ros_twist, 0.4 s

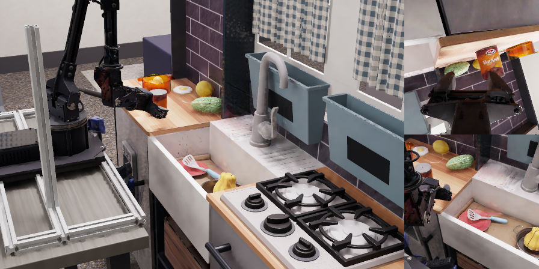R 236 110 187, 79 48 -39, -40 88 28, 53. Camera -195 -1134 697, 37 83 -41, 91 -41 0

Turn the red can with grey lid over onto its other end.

twist: {linear: {x: 0.011, y: 0.085, z: -0.074}, angular: {x: -0.22, y: -0.83, z: 0.57}}
gripper: {position: 0.053}
